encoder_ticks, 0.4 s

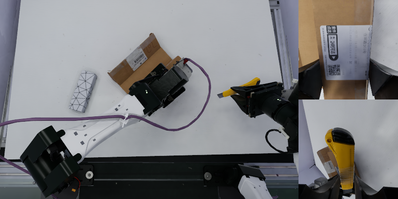R joints -12 61 51 -43 -20 68, 281 -273 168, 62 19 -76, -73 -21 -65, 22. L joints -53 116 85 -28 -14 1, 325 -37 56, 53 -25 -81, -68 -69 -23, 70. Camera 144 0 749, 19 0 -98, 0 -100 0
1915,2743,2625,1559,1823,2827,22,1445,3364,3016,1727,1891,2063,70

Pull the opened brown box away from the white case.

1915,2743,2625,1559,1823,2827,17,1435,3373,3026,1729,1886,2027,62
